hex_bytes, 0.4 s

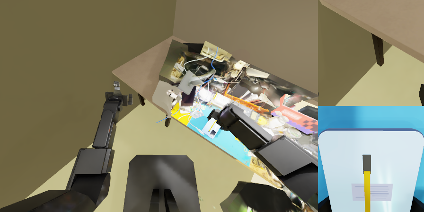R 341 584 216, 0 100 1, 74 0 -67, 74. L -233 518 383, -7 55 83, 99 13 0, 99. Base. Camera 597, 0 86 50, 100 0 0

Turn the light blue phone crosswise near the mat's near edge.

76583E6FB7D979C7C062780080080080080080002C800800800
